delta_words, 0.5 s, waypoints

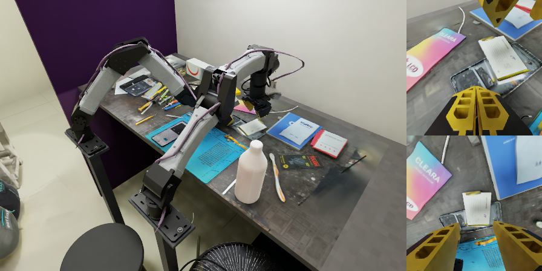R 210 540 792, 9 99 8, 47 3 -88, 55. L 121 606 826, 78 61 15, 20 -1 -98, 0. Camera 621, 0 64 77, 100 -1 0

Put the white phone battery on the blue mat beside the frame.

R left 17 down 42 near 14 tipnear 6 tipleft 5 open 28 L right 1 down 3 near 1 tipnear 4 tipright 4
